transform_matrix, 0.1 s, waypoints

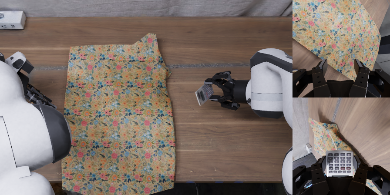R 567 -197 162, 40 67 -62, -58 -34 -74, 53. L 523 353 156, -19 -62 -76, -67 -48 56, 55. Camera 35 32 1146, 46 -1 -89, -1 -100 0
right matrix: 0.708 -0.581 0.401 0.567 -0.658 -0.337 0.673 -0.197 -0.256 -0.740 -0.622 0.162; gripper: 0.053
left matrix: 0.717 -0.671 -0.188 0.523 -0.616 -0.484 -0.622 0.353 0.326 0.562 -0.760 0.156; gripper: 0.055

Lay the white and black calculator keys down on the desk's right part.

right matrix: 0.826 -0.388 0.409 0.541 -0.527 -0.272 0.805 -0.154 -0.201 -0.881 -0.429 0.182; gripper: 0.013
left matrix: 0.809 -0.564 -0.167 0.495 -0.473 -0.455 -0.755 0.300 0.350 0.689 -0.634 0.173; gripper: 0.058
